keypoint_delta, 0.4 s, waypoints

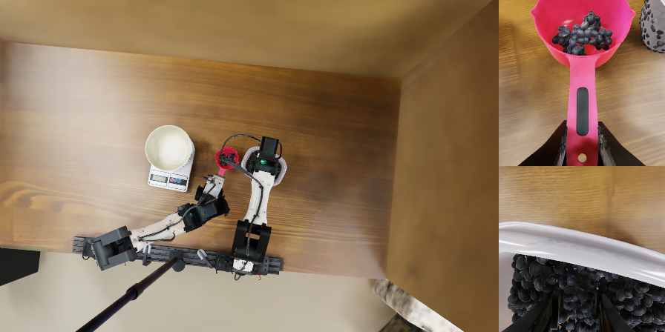R 45 1297 101, -2 99 13, 98 5 -21, 25. L -123 1303 28, 24 75 62, 93 1 -37, 20. Camera 1342, 0 100 7, 100 0 0

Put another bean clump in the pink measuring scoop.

R500516508493502491502502490 L500500500482499508518500493
